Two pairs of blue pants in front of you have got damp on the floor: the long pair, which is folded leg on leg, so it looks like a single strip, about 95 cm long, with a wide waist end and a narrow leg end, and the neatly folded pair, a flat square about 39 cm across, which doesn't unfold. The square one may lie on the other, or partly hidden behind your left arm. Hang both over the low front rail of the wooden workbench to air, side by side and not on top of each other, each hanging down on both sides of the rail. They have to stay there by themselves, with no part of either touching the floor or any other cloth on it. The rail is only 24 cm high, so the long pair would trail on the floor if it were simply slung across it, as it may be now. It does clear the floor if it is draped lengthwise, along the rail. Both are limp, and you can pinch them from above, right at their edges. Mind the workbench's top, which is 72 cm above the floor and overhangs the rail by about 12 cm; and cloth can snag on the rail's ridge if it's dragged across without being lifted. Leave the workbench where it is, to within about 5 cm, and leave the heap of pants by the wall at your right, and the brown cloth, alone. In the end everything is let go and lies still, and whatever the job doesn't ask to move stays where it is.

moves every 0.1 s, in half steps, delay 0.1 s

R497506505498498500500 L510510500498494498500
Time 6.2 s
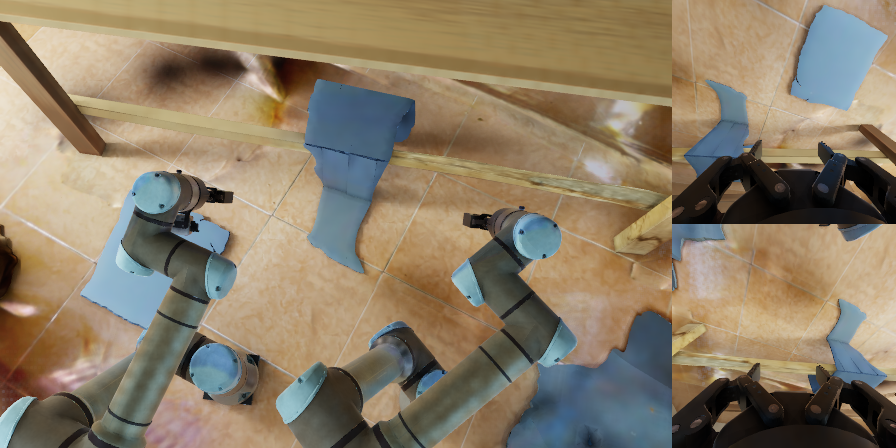C566 R592761370505587549400501509088 L426765386503589545401497511088

R496514509496496499500 L520522500496490499500
R490530519489492498495 L545550501491476496494
R485544526485488499495 L562568502489468494494
R479558535481484498490 L586592503484456491489
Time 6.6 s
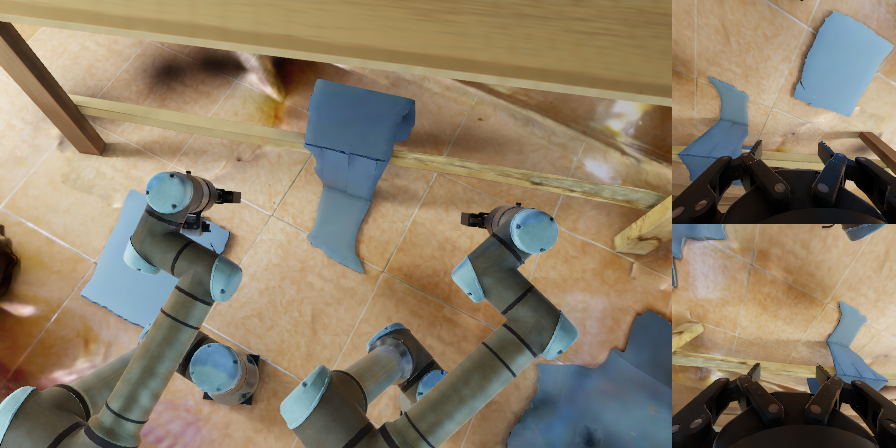C566 R591764373504589545400502505085 L431770386501591542400500502085

R476566542479482498494 L597604502481452490494
R474570544477482497489 L604612501481448490489
R474570544477482497494 L604610501481446490494
R474568544477480497489 L604610501481446490489
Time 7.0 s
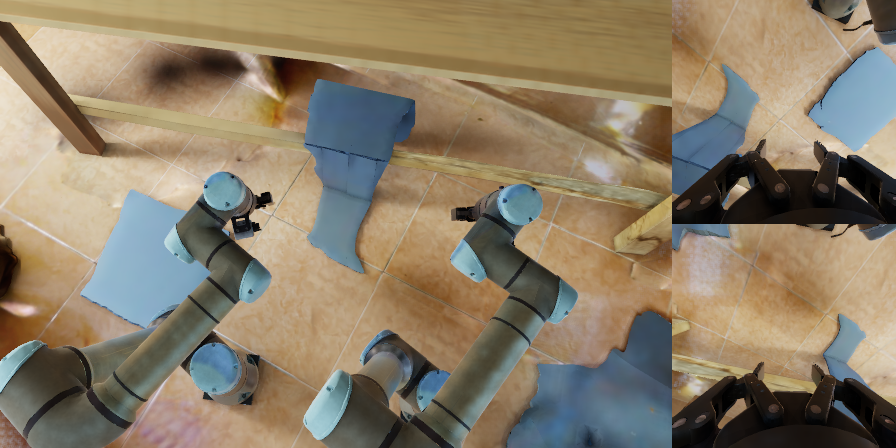C566 R587776380501594533400503494074 L448789386495595531404505471074

R474568544477480499494 L605612503481446488494
R474568544477480499489 L604610501481448488488
R474568544479482496494 L604610501481448490493
R474568544479480496489 L604610501480448490489
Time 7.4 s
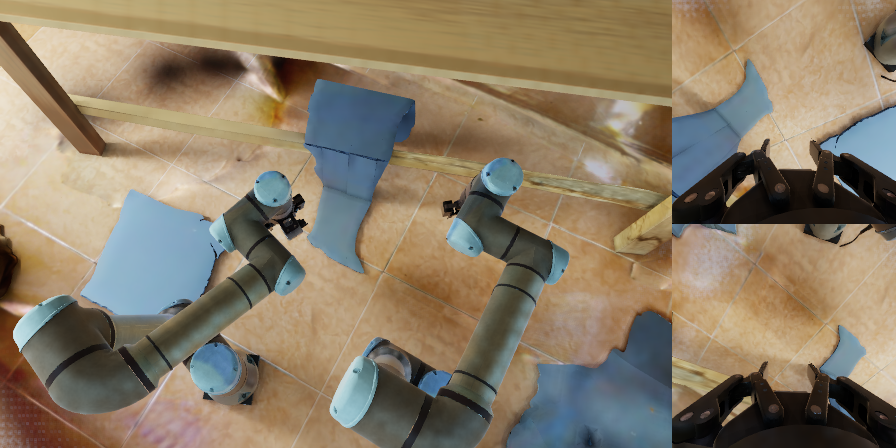C566 R582789388499598519402502481063 L468809386495598517420506440062

R476568544477480497494 L604612501481448490494
R479560539479482498489 L594598501483452489489
R480554533481486498494 L586586501486458491493
R484538524487490499495 L559562500489470494495
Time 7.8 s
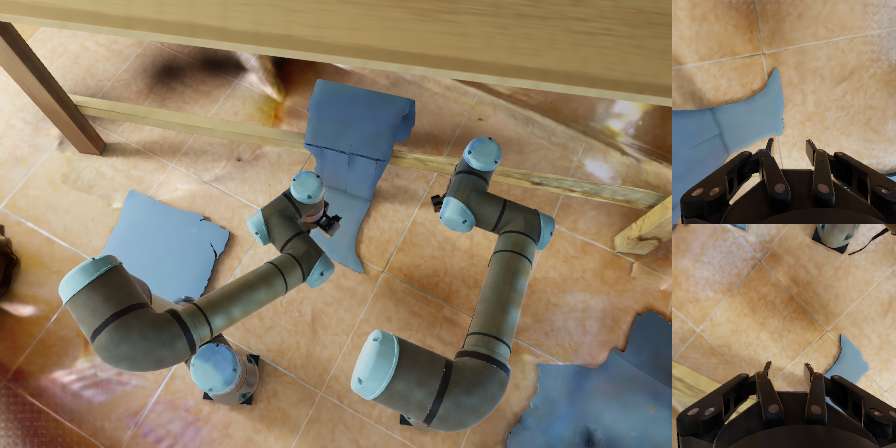C566 R578802396499600504405501469049 L487830386498600503446502416049

R489526517491492498500 L543542501493480495500
R496512509 L519516502497490496500
R499504504 L509506502
hold
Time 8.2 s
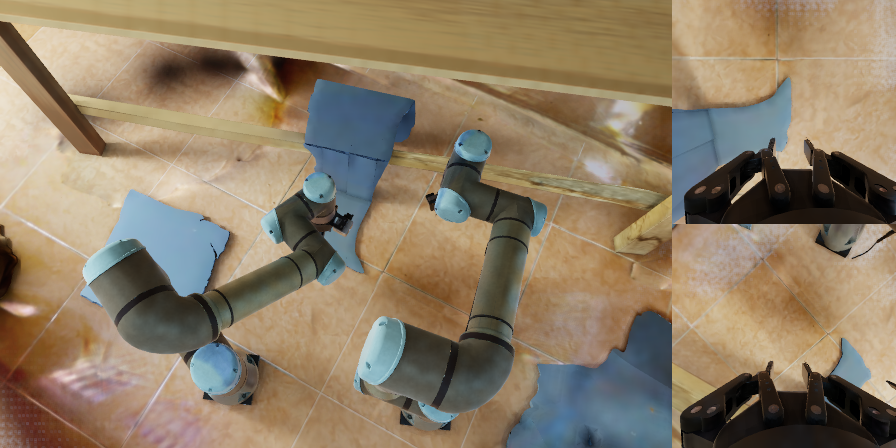C566 R576805398500600500406500466049 L493835387500600500454500411048

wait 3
L500514500
L498528500
L494562501
L493586504498502502500
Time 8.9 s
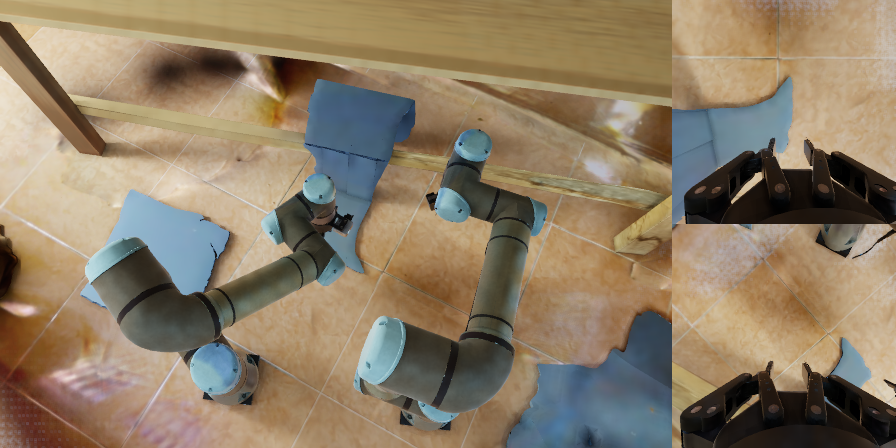C566 R576805398500600500406500466049 L493839387501600500454501411048

L493598504
L494594501
L494576501
L496562499
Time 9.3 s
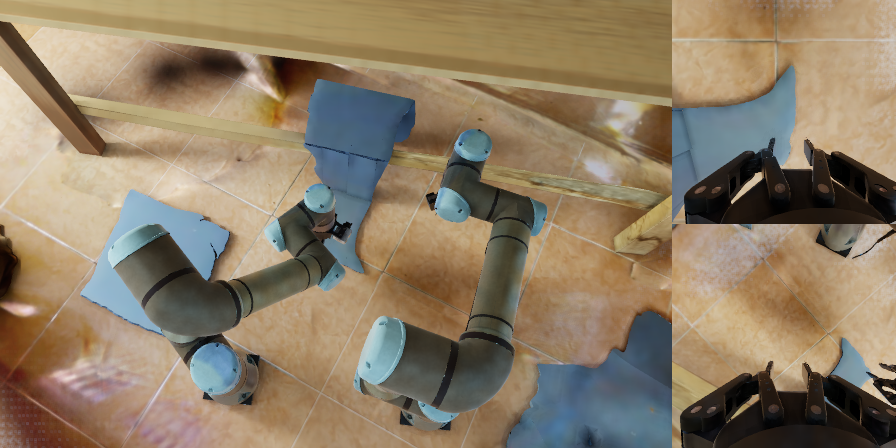C566 R576805398500600500406500466049 L492854388500600500453500412048

L496538499
L498526498
L498512498500500500460
L498510498500500500460
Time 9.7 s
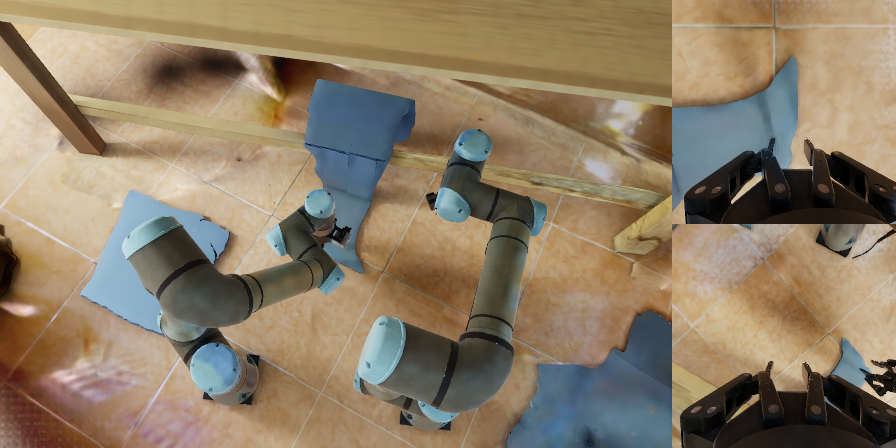C566 R576805398500600500406500466049 L492861388500600500453500412048

L498506498500500500460
L498504498500500502468
L498502498500500502484
L497502496500500502490
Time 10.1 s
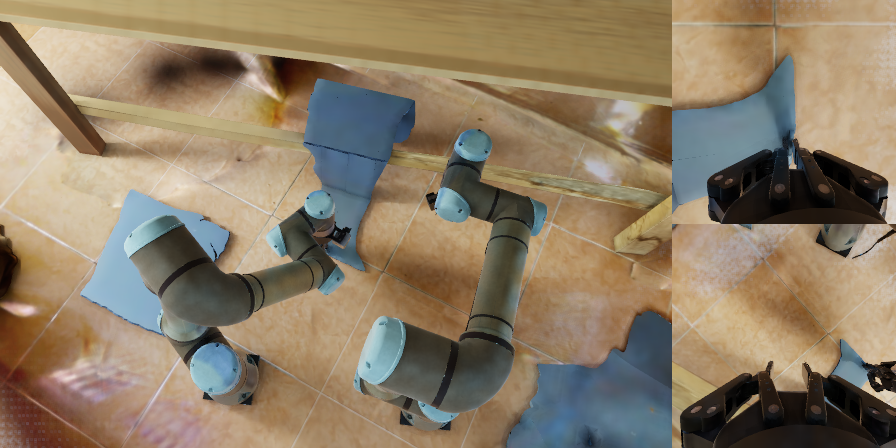C566 R576805398500600500406500466049 L492862388500600500454500411010

L498502498500500500490
L498500498500500500490
hold
hold
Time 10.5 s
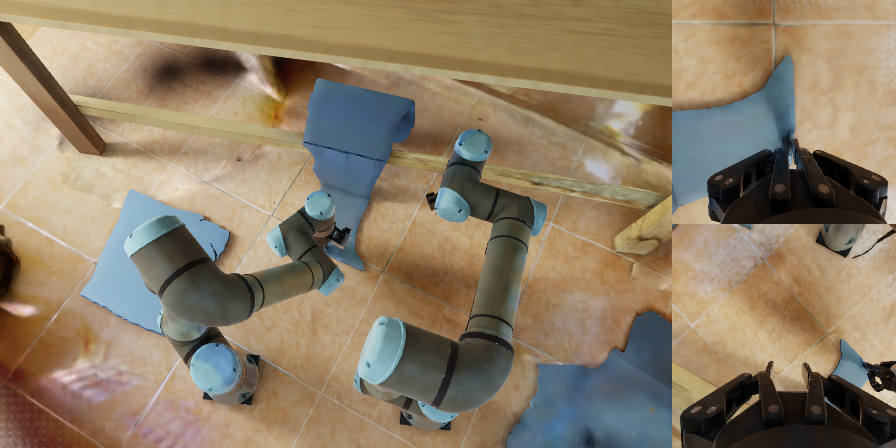C566 R576805398500600500406500466049 L492862388500600500454500411010

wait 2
L500492500
L500484500
L500464500
L500448500
L502426500
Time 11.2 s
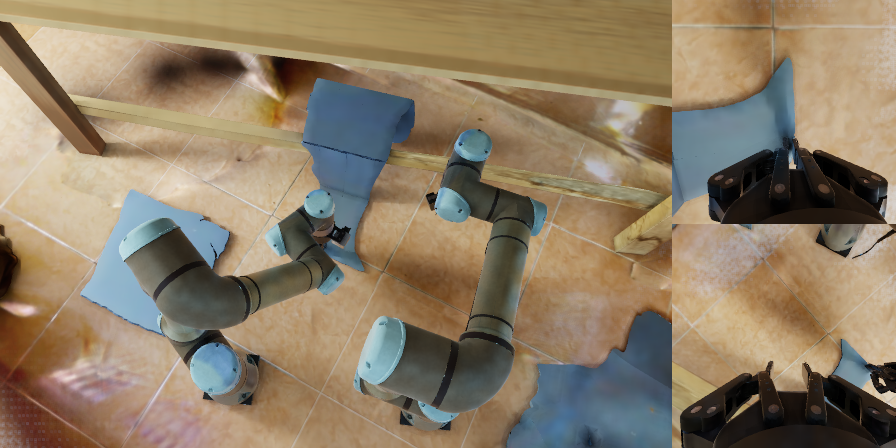C566 R576805398500600500406500466049 L491857387499600500454500411009

L502418500
L502400498
L501390494
L502370489500498498491
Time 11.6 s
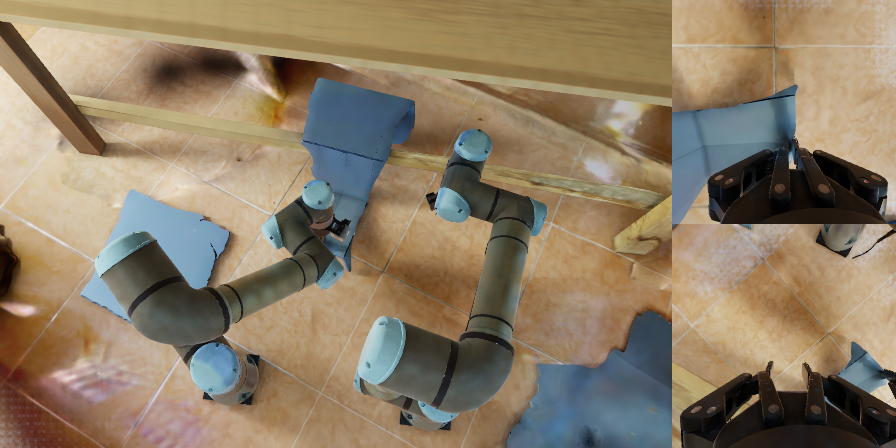C566 R576805398500600500406500466049 L491843387499600500454500411009

L501360485
L500348482500496498491
L500346482
L502344481500496500491
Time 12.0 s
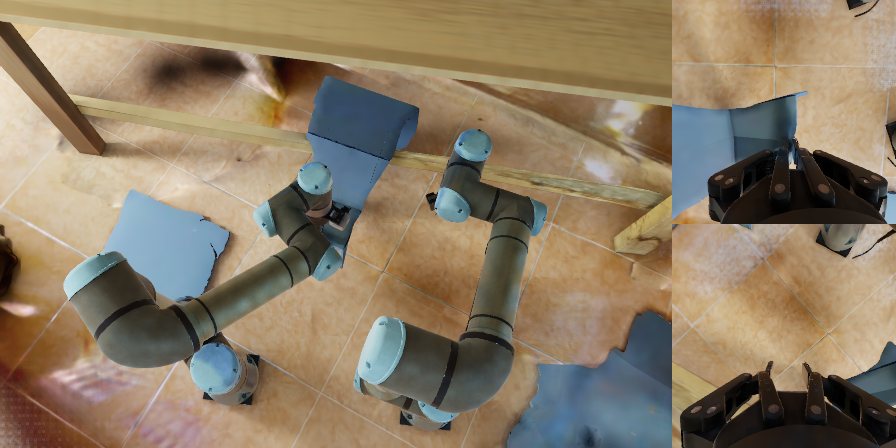C566 R576805398500600500406500466049 L490813384500600500455499411009

L502346481
L502346479500496500491
L500346480
L499350476500496498491
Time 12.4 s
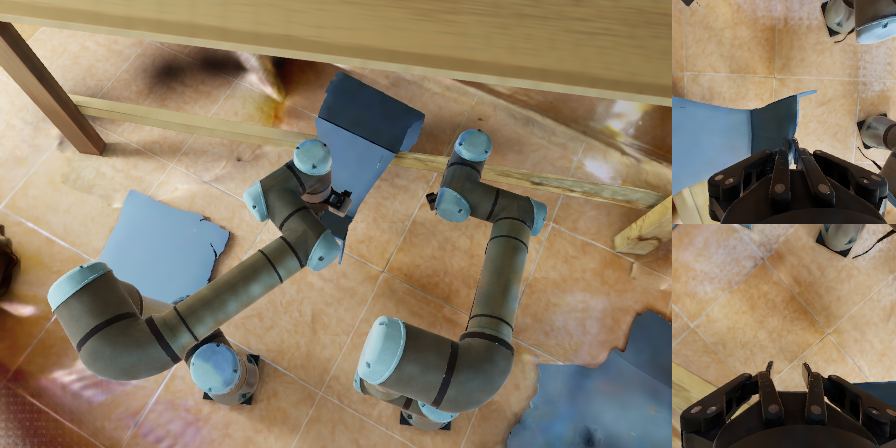C566 R576805398500600500406500466049 L490785380499600499457499410009

L498352472
L498360462500496500491
L497362456498496500491
L495370448498494500491
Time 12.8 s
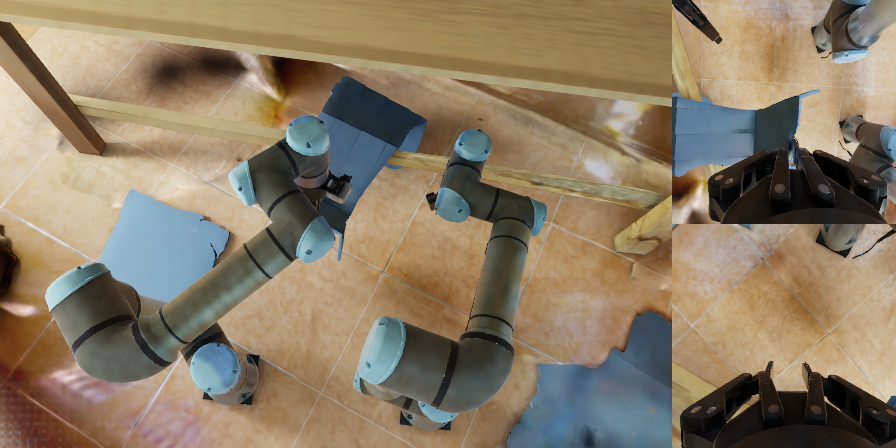C566 R576805398500600500406500466049 L489760373499600499459498409009

L493372446496494501491
L494376444496494501491
L494374444
L496380440496496501491
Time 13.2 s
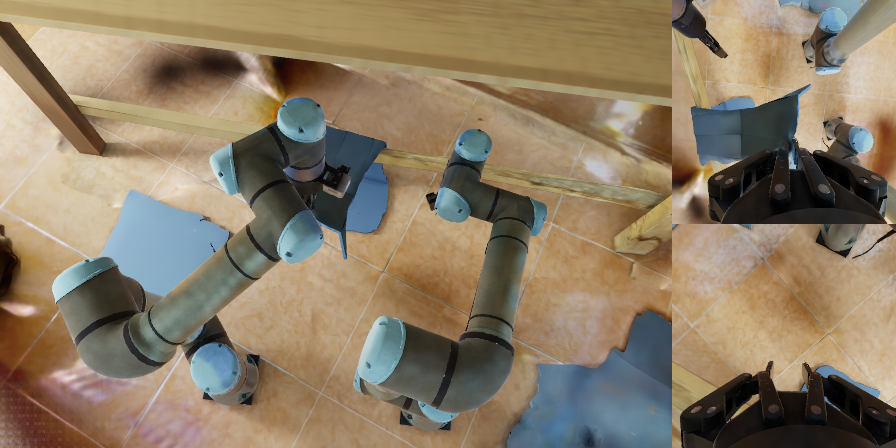C566 R576805398500600500406500466049 L487736363499600496462496407009

L493384438496496503491
L492402432493494504491
L490416424490496502492
L490436414486496503492
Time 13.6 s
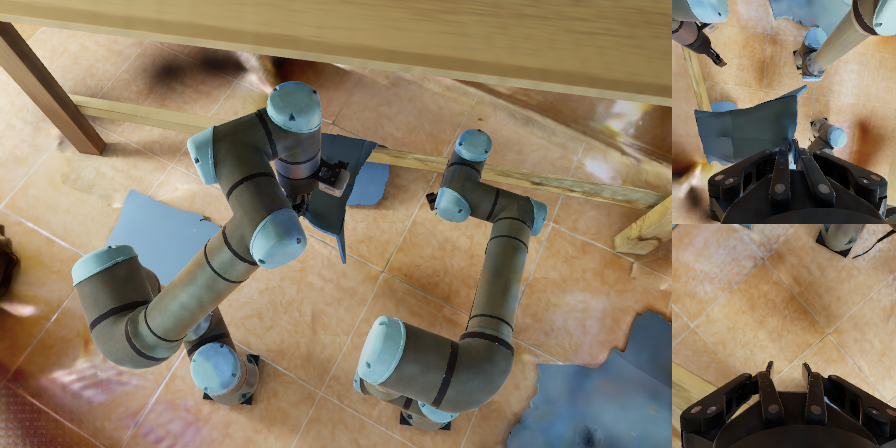C566 R576805398500600500406500466049 L485717351497600492465492407009

L489448408485498505492
L489456406483498506492
L488456404483498506492
L486458405485498505492
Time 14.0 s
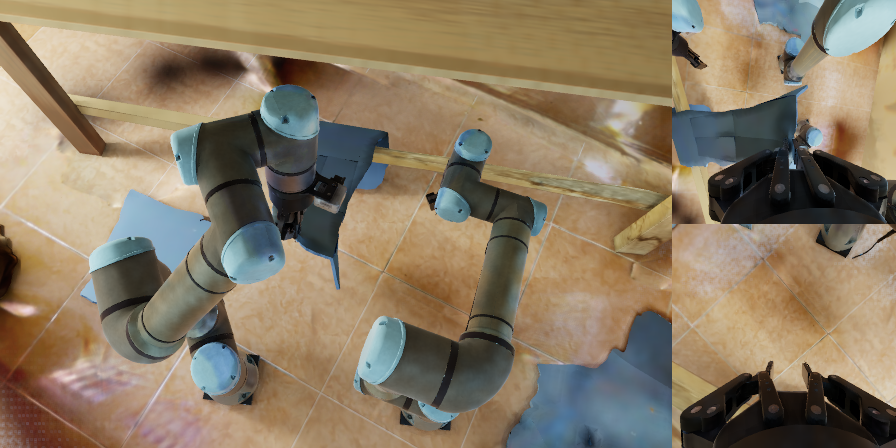C566 R576805398500600500406500466049 L483708334494598482467481408009

L486460403485498505492
L486466403481498506492
L485472399477498507492
L485482397475498509492
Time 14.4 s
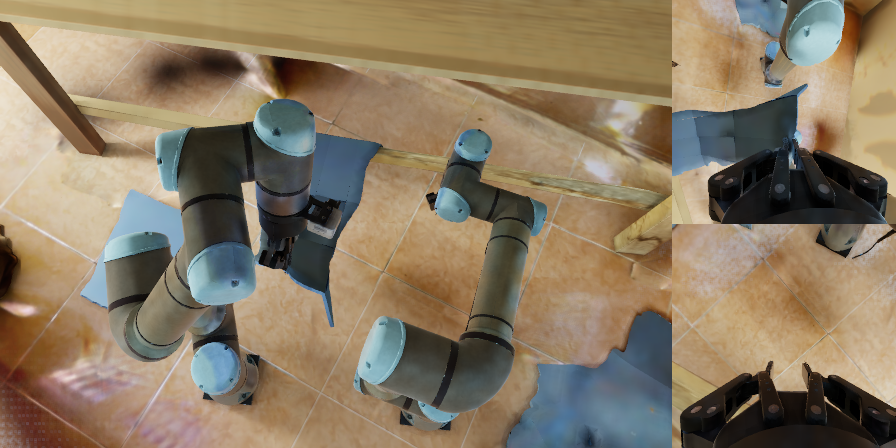C566 R576805398500600500406500466049 L480702318491596473469471409009

L484488395473500510492
L482492395471500510492
L482494393471500508492
L482504404475498507492
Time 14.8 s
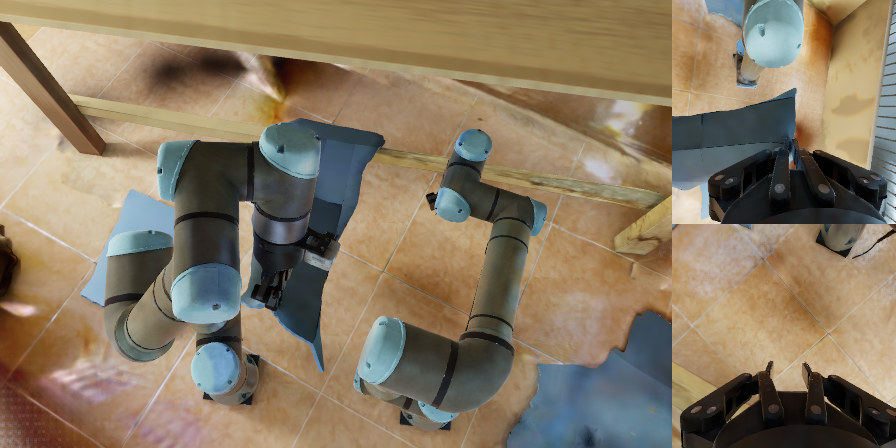C566 R576805398500600500406500466049 L477700297484588455472452417009

L484512413477500507492
L490536441485500505492
L491552459488500502492
L495568485
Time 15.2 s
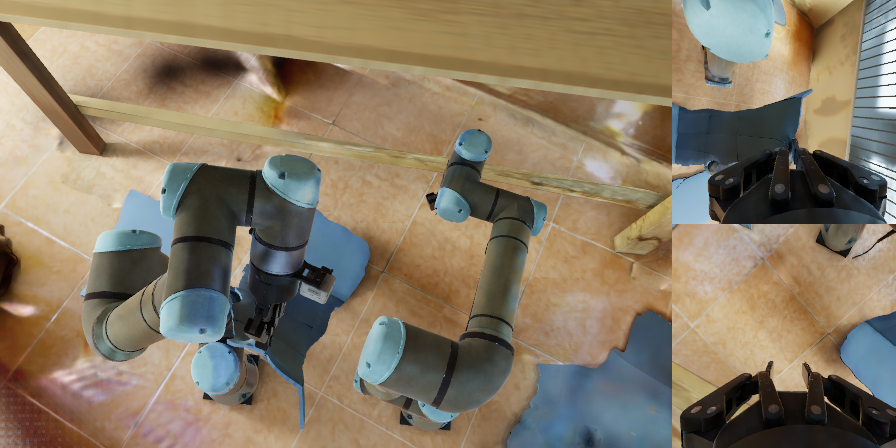C566 R576805398500600500406500466049 L475704285482582446474443422009

L497568496500500500492
L500554502
L500538502
L502516500
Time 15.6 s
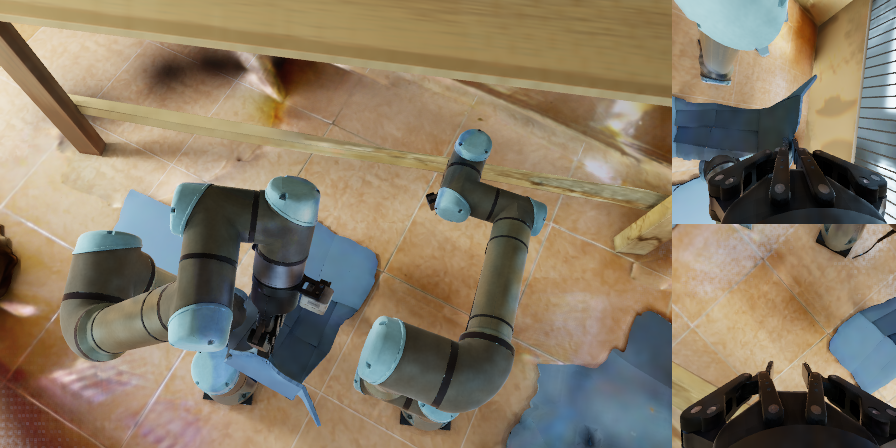C566 R576805398500600500406500466049 L474716284481582445474442423008

L502506500
hold
hold
hold
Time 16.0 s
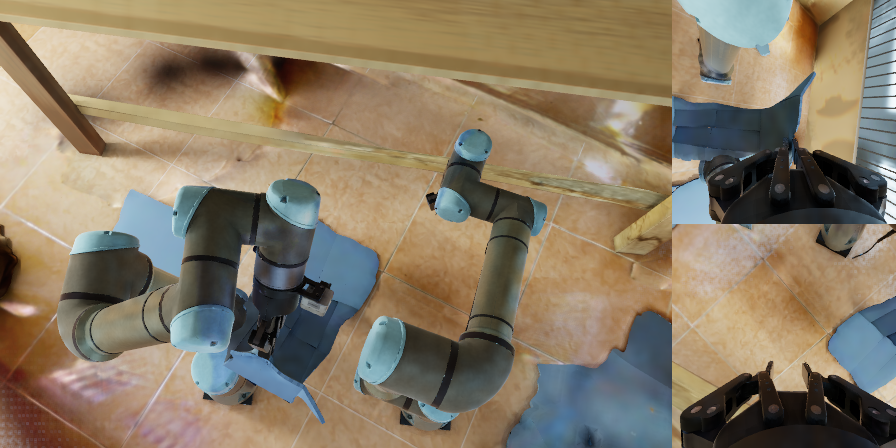C566 R576805398500600500406500466049 L474717285481582445474442423008

hold
hold
hold
hold
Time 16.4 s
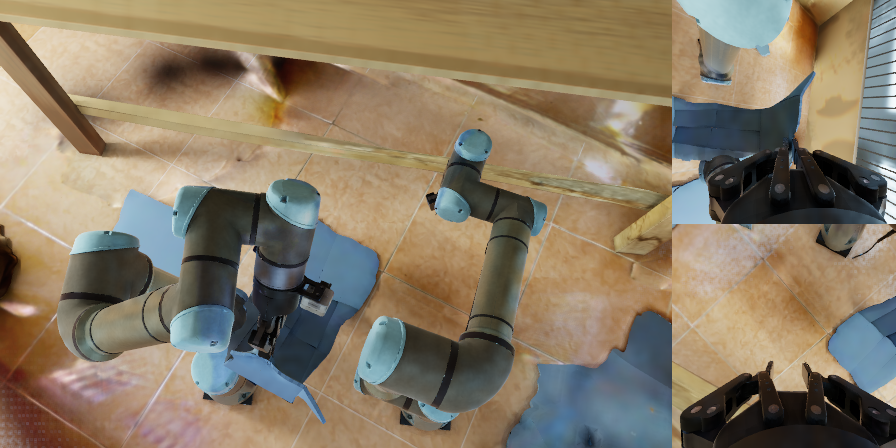C566 R576805398500600500406500466049 L474717284482582445474442423008

R484506501500496500500
R470512502500492500500
R435526503500482500500
R411536506500476500500
R379546507498468500500
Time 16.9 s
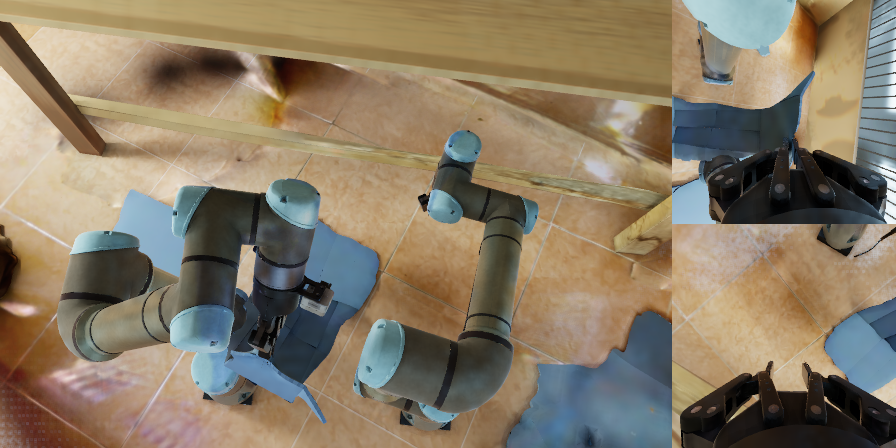C566 R566809399500600500410500457049 L474717284482582445474442423008

R365552510498464500500
R357556509500460500500
R357556509500460500500
R357556509500460500500
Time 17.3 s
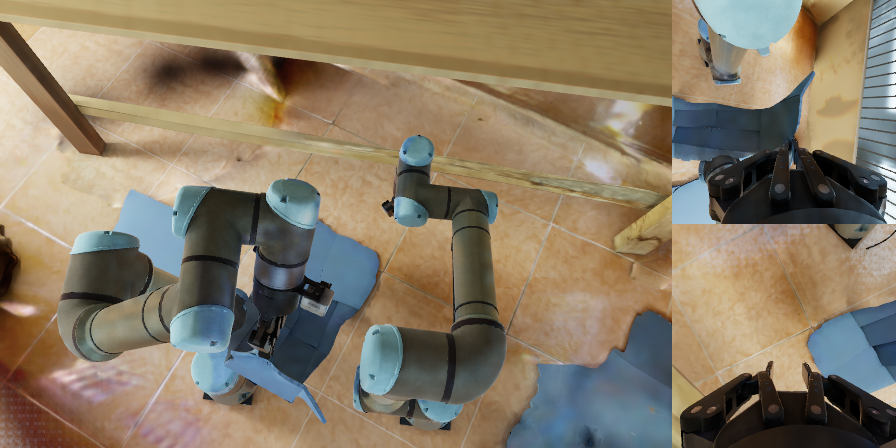C566 R541818401500600500423500437049 L474717284482582445474442423008

R355556510498460500500
R357554511500460500500
R355554512500462500500
R369548509500466502500
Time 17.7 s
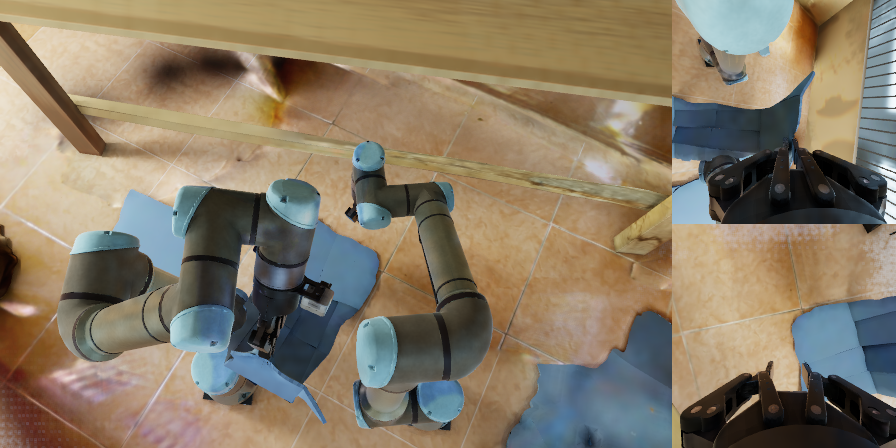C566 R515828402500600500441500419049 L474717284482582445474442423008

R383544508500468500500
R420530506500478500500
R444522506500484500500
R476508503500494500500
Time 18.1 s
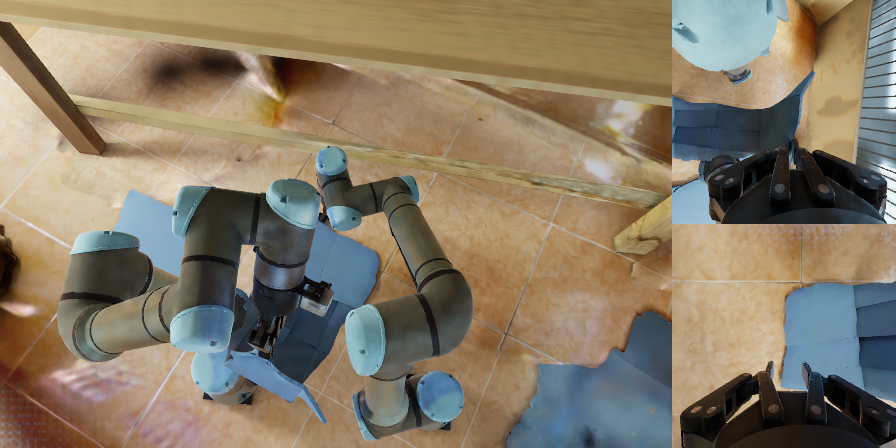C566 R498835404500600499454500411049 L474717284482582445474442423008

R488504500
hold
hold
hold
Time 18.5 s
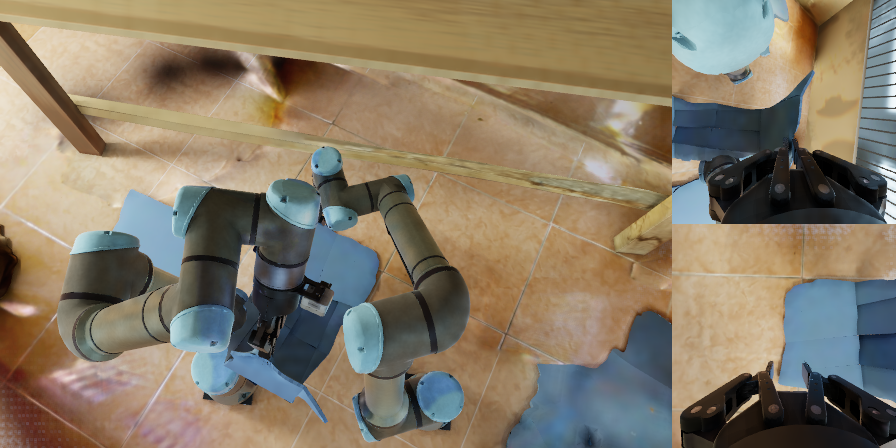C566 R496835404500600500455500411049 L474717284482582445474442423008

R502514500
R504528499
R508560498500502500500
R510582498500504502500
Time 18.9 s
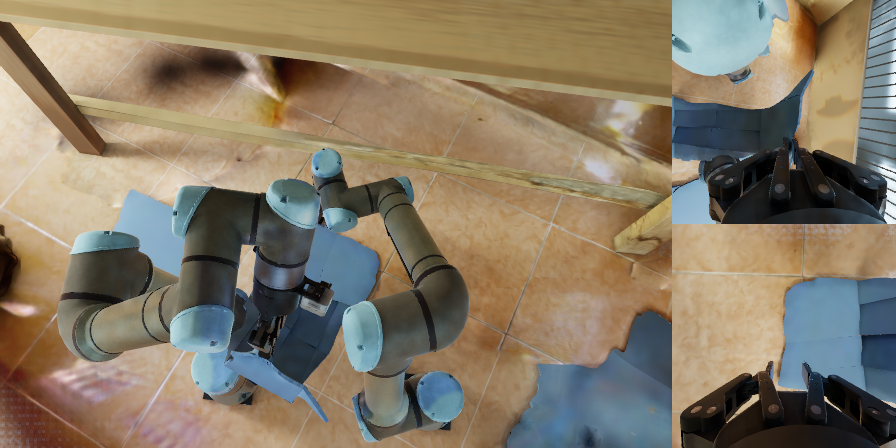C566 R497840404500600500455500411049 L474717284482582445474442423008

R512596498
R509590496500504500500
R508574498
R506558499
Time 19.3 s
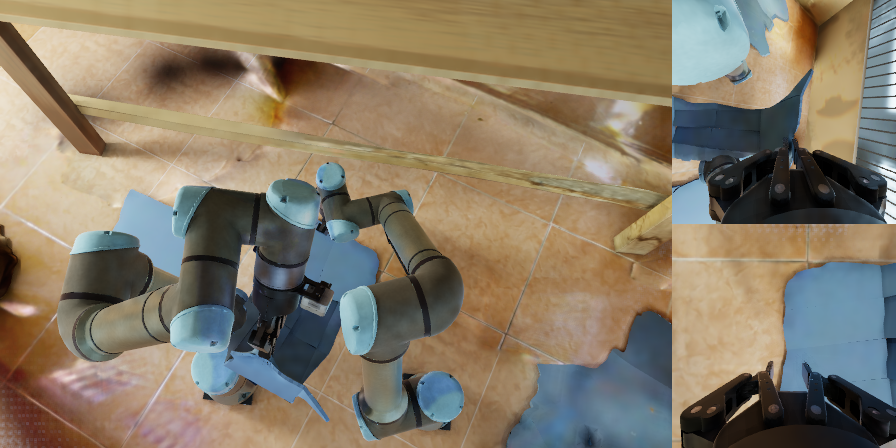C566 R498854403500600500453500412049 L474717284482582445474442423008

R502536500
R502524500
R500512500500500500460
R502508500500500500460
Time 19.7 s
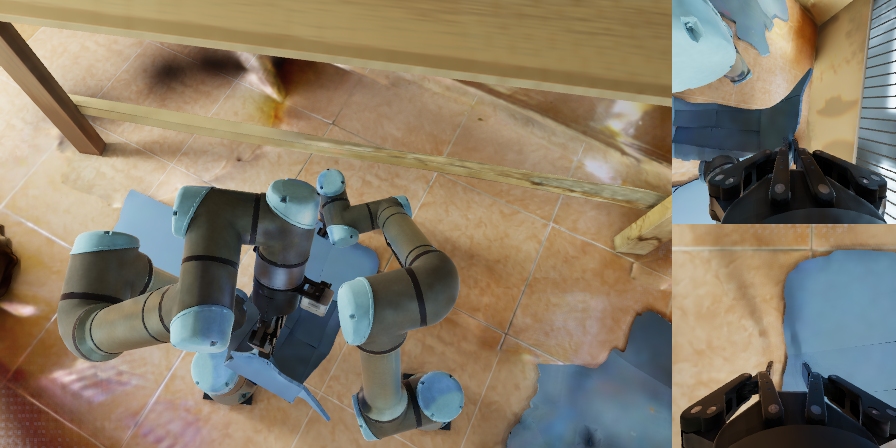C566 R499861403500600500453500412048 L474717284482582445474442423008

R502504500500500500460
R502502498500500500469
R500502500500500500484
R500502500500500500490
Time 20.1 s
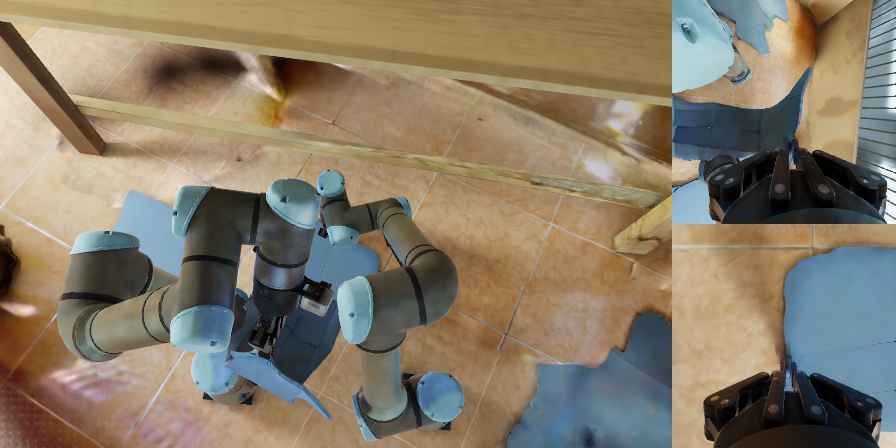C566 R499862403500600500453500412010 L474717284482582445474442423008

R500500500500500500490
R500500500500500500490
hold
hold
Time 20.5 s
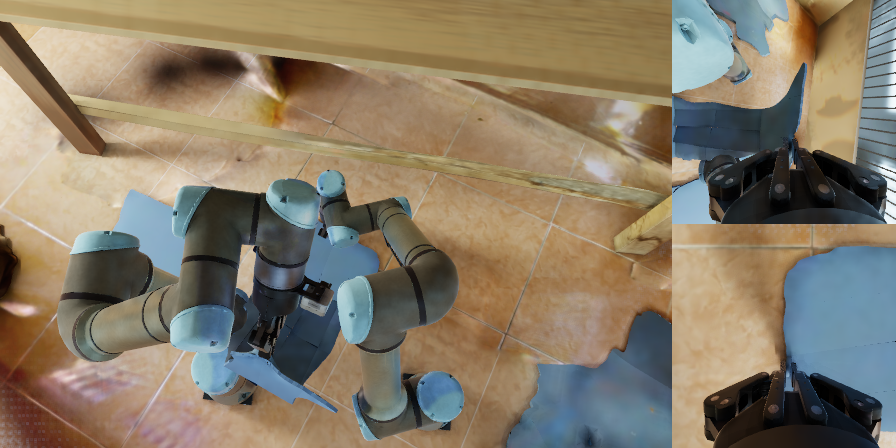C566 R499862403500600500453500412010 L474717284482582445474442423008

hold
hold
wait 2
R502492498 L500500502
R503484495 L498500502
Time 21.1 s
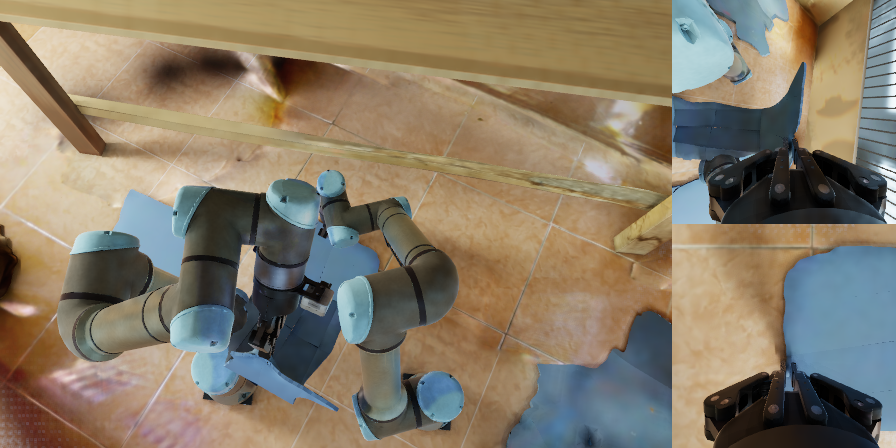C566 R499862403500600500453500412010 L474717284482582445474442423008

R506464491500498502490 L499500506502504500492
R510452488500496502490 L497500507502506500492
R514436481500492500490 L498500509502508500492
R516428478502492500490 L496500509502508500492
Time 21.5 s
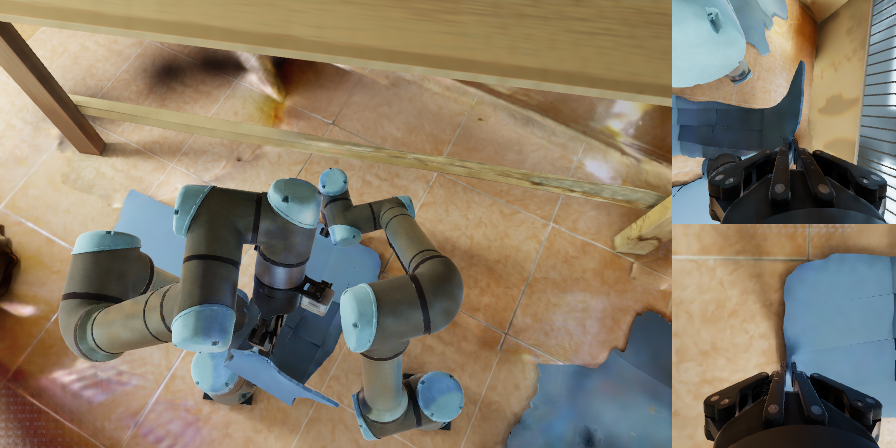C566 R500854401499600500455499411010 L474717285480582447471443423008

R520422477502492500490 L497502513504510497492
R524422477 L497502513504510497492
R540422475500502500490 L497506515504514497492
R554420476500508500490 L495510517505518497492
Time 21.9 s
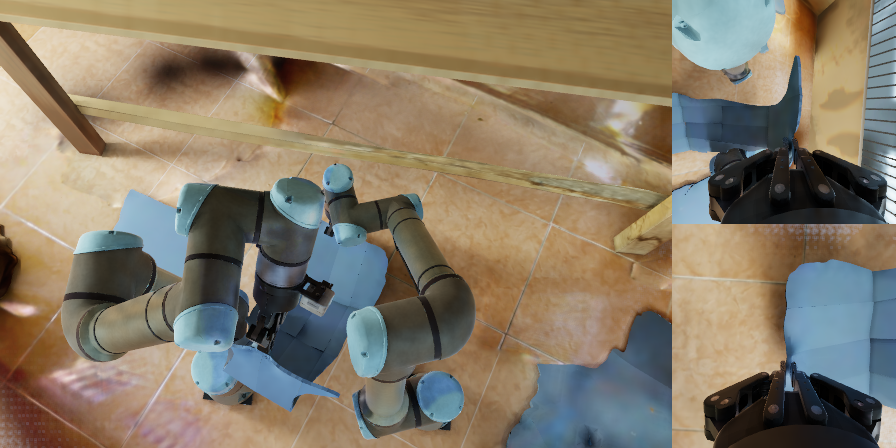C566 R505840396500600500458500409010 L473717288478584450465445424008

R581420475500518500490 L494518520507524496492
R595418474500524500490 L492522522507528496492
R607418474500532500490 L493524524505532497493
R609418473500532500491 L493526524505532495493
